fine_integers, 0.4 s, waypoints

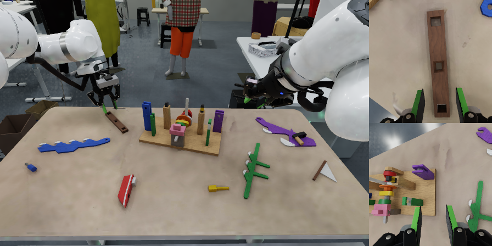R 443 -216 244, 62 14 -77, -19 -93 -32, 36. L 679 304 58, -19 -17 -97, -65 76 -1, 45. Camera -75 5 557, 79 -3 -61, -2 -100 2
44327,-21622,24359,-27136,4151,-9075,3627,67929,30384,5796,9937,-27168,1429,4476

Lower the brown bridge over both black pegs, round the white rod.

44340,-21637,24376,-27156,4142,-9067,3632,66946,29638,1422,9826,-27237,1276,4400
